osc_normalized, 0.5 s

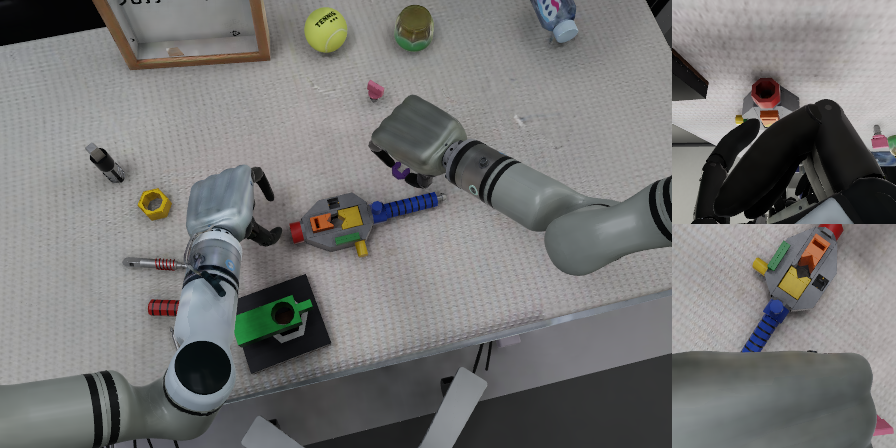R 448 -100 55, -15 21 -97, 81 58 1, 22, tips -16 97 108, -32 118 133, -29 87 77, -41 86 60, -60 81 54. L 423 85 59, -1 -71 -71, 100 -1 0, 40, tips 18 91 117, 42 123 140, 36 84 80, 49 85 63, 64 81 53. Camera 154 62 770, 31 -8 -95, -22 -98 0

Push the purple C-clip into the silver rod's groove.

[-0.377, -0.093, 0.039, 0.005, 0.020, 0.240, 1.00, 0.000, 0.000, 0.000, 0.000, 0.000, 0.000, 0.000, 0.000, 0.000, 0.000, 0.000, 0.000, 0.000, 0.000, 0.000, 0.000, 0.000, 0.000, 0.000, 0.000, 0.000, 0.06, 0.000, 0.000, 0.000, 0.000, 0.000, 0.000, 0.000, 0.000, 0.000, 0.000, 0.000, 0.000, 0.000, 0.000, 0.000]
